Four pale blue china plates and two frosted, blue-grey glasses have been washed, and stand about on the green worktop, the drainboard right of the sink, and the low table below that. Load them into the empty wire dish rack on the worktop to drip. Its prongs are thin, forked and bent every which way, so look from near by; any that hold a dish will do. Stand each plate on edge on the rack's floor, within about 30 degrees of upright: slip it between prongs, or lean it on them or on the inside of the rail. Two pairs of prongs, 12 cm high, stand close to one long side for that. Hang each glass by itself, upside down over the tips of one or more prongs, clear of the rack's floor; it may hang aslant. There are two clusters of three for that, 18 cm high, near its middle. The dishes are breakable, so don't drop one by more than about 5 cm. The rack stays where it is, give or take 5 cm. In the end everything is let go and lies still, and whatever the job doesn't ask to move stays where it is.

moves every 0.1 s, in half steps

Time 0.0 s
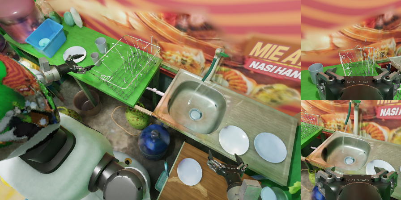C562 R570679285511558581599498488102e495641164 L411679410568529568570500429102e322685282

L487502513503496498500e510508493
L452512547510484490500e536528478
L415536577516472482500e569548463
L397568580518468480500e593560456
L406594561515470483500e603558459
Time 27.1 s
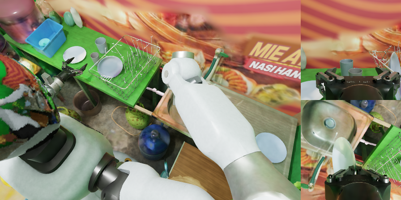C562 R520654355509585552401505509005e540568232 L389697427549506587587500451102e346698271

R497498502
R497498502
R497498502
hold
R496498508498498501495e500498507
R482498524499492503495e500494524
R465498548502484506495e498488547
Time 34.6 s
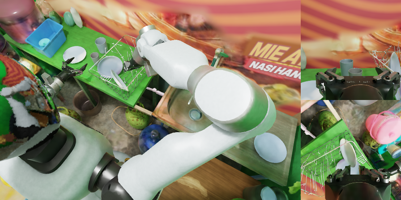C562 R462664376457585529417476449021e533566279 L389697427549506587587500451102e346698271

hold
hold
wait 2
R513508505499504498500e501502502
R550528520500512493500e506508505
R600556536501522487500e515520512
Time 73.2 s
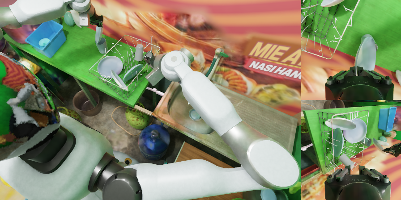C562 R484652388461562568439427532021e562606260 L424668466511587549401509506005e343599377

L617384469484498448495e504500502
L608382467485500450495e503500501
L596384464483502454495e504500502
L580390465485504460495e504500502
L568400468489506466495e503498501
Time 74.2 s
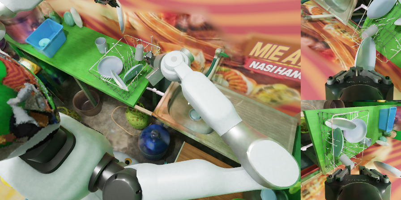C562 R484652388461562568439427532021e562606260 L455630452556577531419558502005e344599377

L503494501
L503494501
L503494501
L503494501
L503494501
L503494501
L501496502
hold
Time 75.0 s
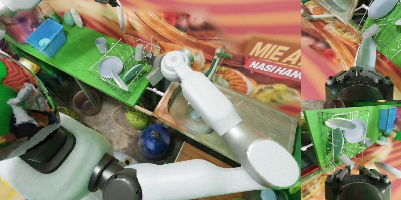C562 R484652388461562568439427532021e562606260 L455630452556577531419559502005e344599377

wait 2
L504524502494498499495
L504546507489494498495
L502566506491494501495
L499568506494498502495
L500566500
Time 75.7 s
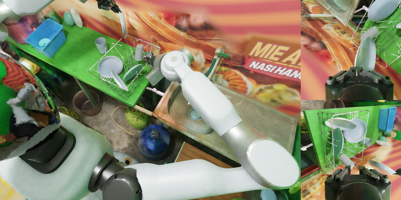C562 R484652388461562568439427532021e562606260 L456640453557577528420560497005e344602378

L497568499
L498566497
L498568494
L499568496
L499568496
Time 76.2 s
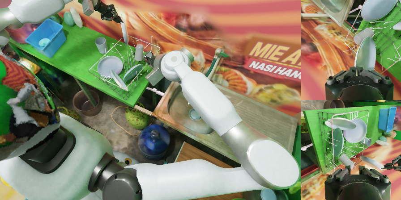C562 R484652388461562568439427532021e562606260 L456655453557577528420560497005e342607379

L498566497
L497566495
L497568495
L497568495
L498568497
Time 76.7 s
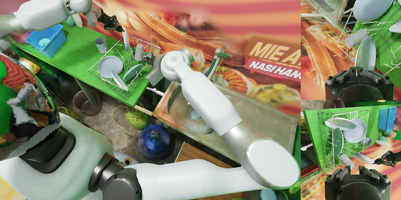C562 R484652388461562568439427532021e562606260 L456670453557578528420560497005e341611379

L498566497
L497566495
L497566495
L497564495
L494560495499500498495
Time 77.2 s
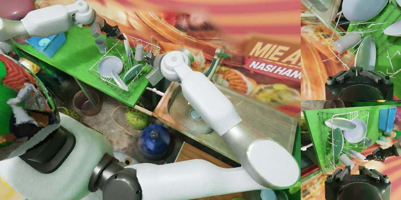C562 R484652388461562568439427532021e562606260 L456685453557577528420560497005e340615379

L488548496501500494495
L482542495502500492495
L480532492501500487495
L479526490501500487495
L476524492501500487495
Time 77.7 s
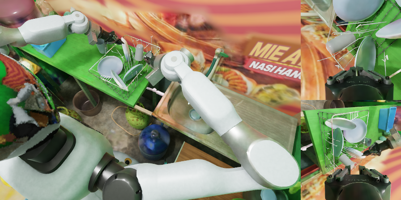C562 R484652388461562568439427532021e562606260 L452692453565570530427568498005e333620376

L479522490500500486495
L476524490500500486495
L476524490502502484495
L486518490500502493514
L493514493498500501512
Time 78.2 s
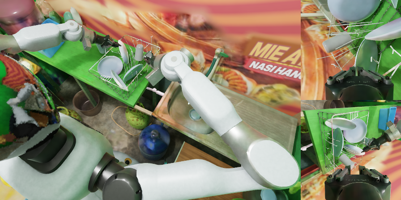C562 R484652388461562568439427532021e562606260 L447695452572562530435576499010e327623371

L504502495500500500510
L501504494
L498506494
L497508495
L498508497
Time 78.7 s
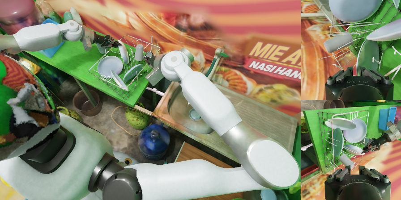C562 R484652388461562568439427532021e562606260 L448695452572562531435576499016e327623371

L484494491
L471478486
L468460488
L472452487
L477426487500502500540
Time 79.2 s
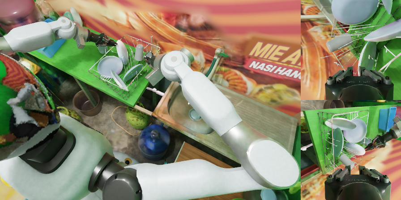C562 R484652388461562568439427532021e562606260 L440688449571563530434575498021e321623366

L478408489500500500540
L493430497503500498540
L499476498502500499540
L499502498500500500536
L500500500500500500523
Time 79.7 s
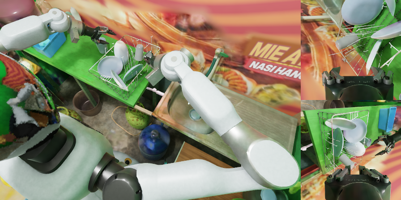C562 R484652388461562568439427532021e562606260 L439678448572563530435576499087e318622363

L500500500500500500509
hold
hold
hold
hold
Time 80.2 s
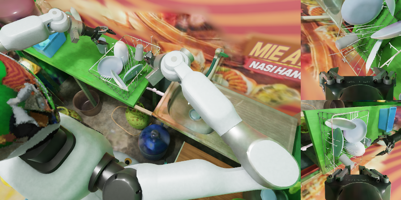C562 R484652388461562568439427532021e562606260 L439678448572563530435576499092e318623363

hold
L490496507498496497500e494500495
L462486523494484487500e479504476
L419474548490466475500e459514450
L377468564484452462500e443526427
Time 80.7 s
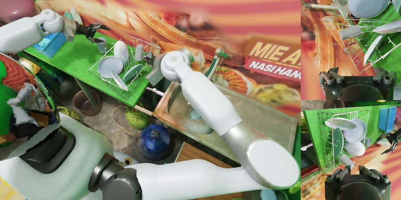C562 R484652388461562568439427532021e562606260 L428674454574555538447583484092e313626356

L350468568480442449500e438544409
L326484568476432439500e441566395
L319514558469428429500e454598389
L334548540462428419500e476624393
L359584523460432416500e500638401
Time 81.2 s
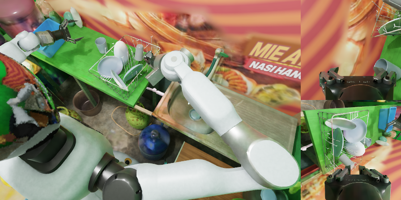C562 R484652388461562568439427532021e562606260 L386676468564525572525582449092e303647331

L405620506456438414500e526648414
L463644491453448416500e549648433
L525648480453460421500e567640452
L572634475456472428500e578622469
L597610472462484441500e575600483
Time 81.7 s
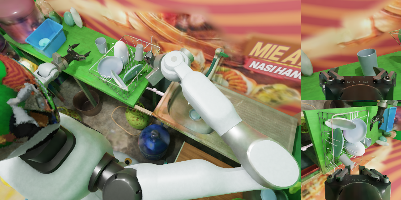C562 R484652388461562568439427532021e562606260 L387710464548520586584518449092e315680316

L591576477472492459500e562570492
L560544486483496475500e539540497
L522514497493498490500e516516499
L501504502
L497502502
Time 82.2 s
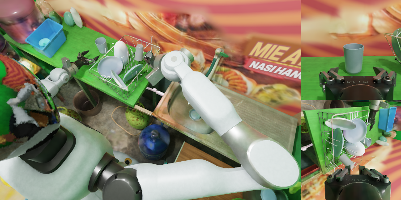C562 R484652388461562568439427532021e562606260 L397718461549521585587499450092e324689316

L497502502
L497502502
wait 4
L508512516
L516526535
L521532541
L519534543
L521530541
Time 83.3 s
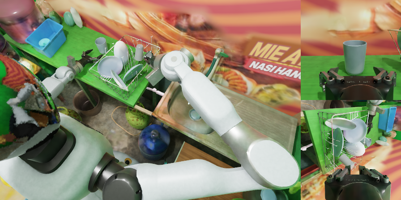C562 R484652388461562568439427532021e562606260 L402724470549521585587499450092e329692323

L521528541
L521522541
L522518543
L522514543
L521516541
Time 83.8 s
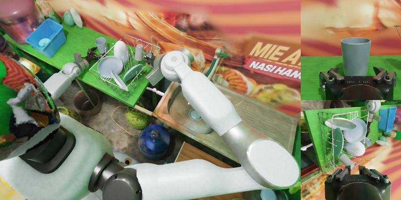C562 R484652388461562568439427532021e562606260 L408728481549521585587499450092e337695333

L511512524500498500460
L503506508500498500460
L500504500500500500460
L500502500500500500460
L500502500500500500460
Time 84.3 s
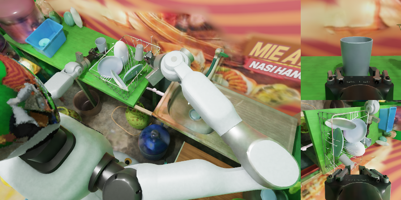C562 R484652388461562568439427532021e562606260 L409729483548521585587499451065e339695335

L500502500500500500460
L500476500
L500450500
L500408500506500508490
L504380502512500514490
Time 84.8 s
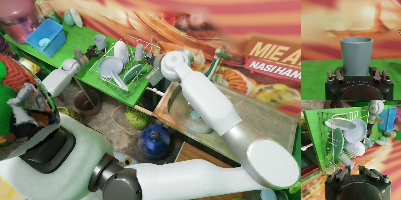C562 R484652388461562568439427532021e562606260 L407720483546524585587503452065e336693335

L508368502519502521490
L509374499522502526490
L509376499524502528490
L509376499524502528490
L511376495525502526490
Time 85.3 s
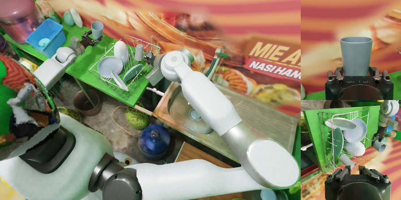C562 R484652388461562568439427532021e562606260 L407692483541520589583533455065e327684339

L514378493524502525490
L520380484526504524490
L523380480527504525490
L530386470527504525490
L537390462529504524490
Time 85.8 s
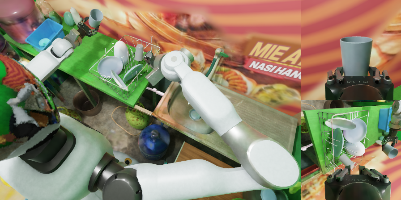C562 R484652388461562568439427532021e562606260 L411666479538510592571560463065e321673344

L546394454529506521490
L549400447529506521490e478452517
L553406442529506521490e479450519
L558412436529506521490
L540446459518504512490
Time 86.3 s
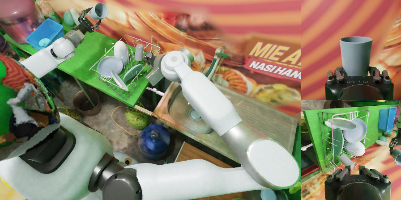C562 R484652388461562568439427532021e562606260 L422646467541497591556580477065e317664347

L519472482508504502490
L501490497
L499490498
L500490500
L500488500
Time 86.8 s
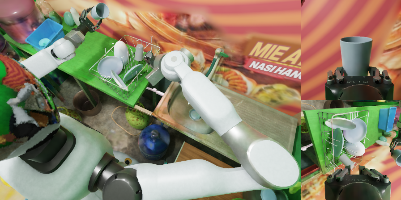C562 R484652388461562568439427532021e562606260 L423645466542496591556580478065e317663347

L500492500
L500494500
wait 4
L500498500e501500502
L498492504505498504490e502500503
L495482511512496507490e506500508
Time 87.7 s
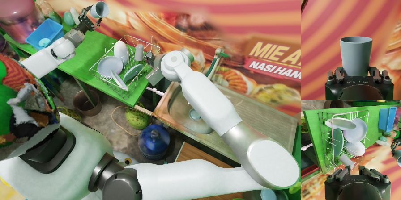C562 R484652388461562568439427532021e562606260 L423642467541493591555582482065e317663348

L495476518517494508490e508500512
L495468521522492511490e510498515
L496460519529492514490e512498518
L500450517533492516490e513496520
L506446515537492519490e516496523
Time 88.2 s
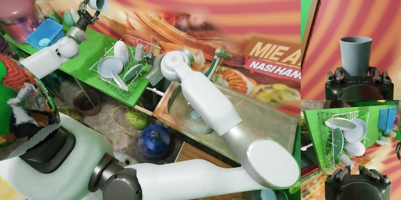C562 R484652388461562568439427532021e562606260 L422631470538474589544589507065e320663352

L513438508541492521490e517494525
L519438499545492523490e518492526
L531436489548494525490e519490528
L543438478551496528490e519488528
L554442466555498531490e520486530
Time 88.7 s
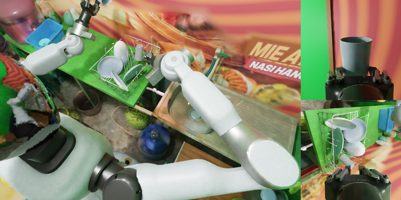C562 R484652388461562568439427532021e562606260 L431612466543446572523584550065e324660359

L563452454556500532490e520484530
L572468446554502533490e519482528
L579484439555504535490e519480528
L585500433555506538490e519478528
L586522432554508541490e518476526
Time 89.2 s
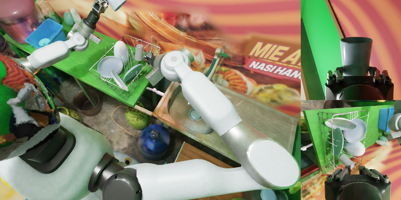C562 R484652388461562568439427532021e562606260 L452606448567435536504551586065e328655366

L583540429554510541490e517474525
L575558437551512543490e516474523
L567574442546512543490e513474520
L554586451544512540490e512474518
L544596458541512540490e512474518
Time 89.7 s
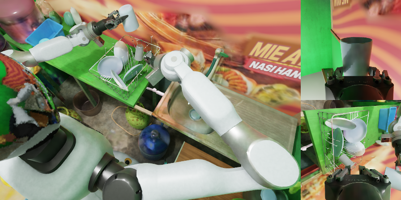C562 R484652388461562568439427532021e562606260 L471624429591458499504508600065e332648371

L533600470537510540490e510474515
L521598478533510538490e508476512
L509594489528508534490e507478510
L501586497523506530490e506480508
L497574499521506527490e504484507
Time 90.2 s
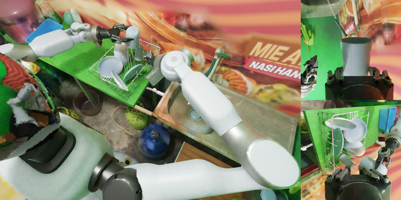C562 R484652388461562568439427532021e562606260 L475649423598492483515484597065e334643374

L492558503516504520490e503488505
L493540504510502515490e502490503
L496524505506502508490e502494503
L499504506e501498502
L501498504
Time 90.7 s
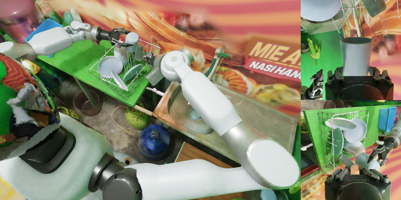C562 R484652388461562568439427532021e562606260 L473657423598503481520479596065e334641375

hold
hold
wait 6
L497512502
L494526502
L491534501
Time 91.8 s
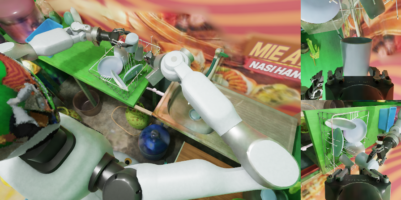C562 R484652388461562568439427532021e562606260 L473659424598502481519478596065e335642375

L491534501
L498546501
L504562499
L497570499
L487564506
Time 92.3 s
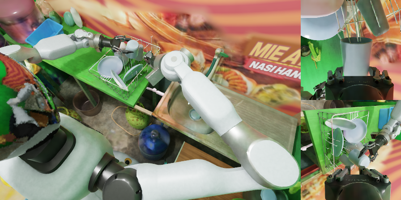C562 R484652388461562568439427532021e562606260 L472671424598502481519478596065e337646375

L480560509
L480558506
L485542506e503528493
L491530504e502526492
L495518503
